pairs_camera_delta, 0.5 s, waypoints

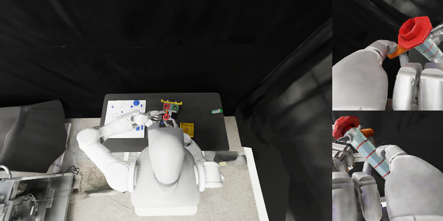R 17 61 1067, -20 -90 -39, 97 -12 -23, 21, tips -39 -81 196, -38 -109 196, -19 -77 100, 0 -79 94, 19 -84 81. L 1 14 1030, 99 -6 -11, 12 15 98, 13, tips -39 88 192, -38 108 194, -17 76 101, 2 78 95, 22 81 85. Camera 1268, -1 -37 -93

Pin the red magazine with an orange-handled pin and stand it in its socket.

R: position x=+0 y=+0 z=+0 rotation rx=+0.0 ry=-0.1 rz=+0.0 grip=-21 thumb thumb_x=+0 thumb_y=+1 thumb_z=+0 index index_x=+0 index_y=+0 index_z=+0 ring ring_x=+0 ring_y=+0 ring_z=+0 | L: position x=+0 y=+0 z=+0 rotation rx=+0.1 ry=+0.0 rz=+0.0 grip=+15 thumb thumb_x=-3 thumb_y=-5 thumb_z=+3 index index_x=-1 index_y=+4 index_z=+2
